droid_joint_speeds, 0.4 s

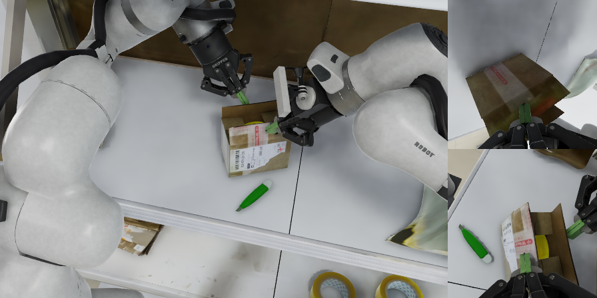R joints 67 -45 -27 -128 3 120 -76, 354 -17 568, 16 62 -77, 84 31 43, 0. L joints 11 -10 -19 -94 -39 79 -27, 433 54 568, -19 -55 -81, 31 -82 48, 1. Camera -235 -14 1143, 67 11 -74, 16 -99 0

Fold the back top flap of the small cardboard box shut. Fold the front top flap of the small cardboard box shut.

[0.06, 0.13, -0.10, 0.08, 0.03, 0.05, -0.08, 1.00, -0.02, -0.16, 0.00, -0.18, -0.05, 0.03, 0.01, 1.00]
